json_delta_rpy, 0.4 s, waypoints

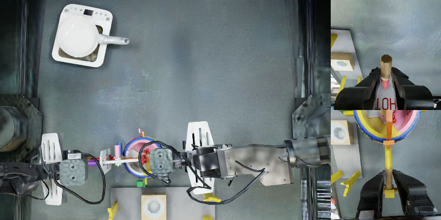R -64 -53 150, -3 25 -97, 100 6 -1, 13. L -80 202 155, 4 -50 -87, 100 8 0, 13. Camera 0 7 849, 7 0 -100, 0 -100 0

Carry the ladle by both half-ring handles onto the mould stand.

{"right": {"position": {"x": -124.8, "y": -16.2, "z": 3.2}, "rotation": {"roll": 0.4, "pitch": 0.0, "yaw": -3.0}, "grip": 0.00}, "left": {"position": {"x": -112.3, "y": -17.4, "z": 0.1}, "rotation": {"roll": -0.2, "pitch": -0.1, "yaw": -3.8}, "grip": 0.00}}
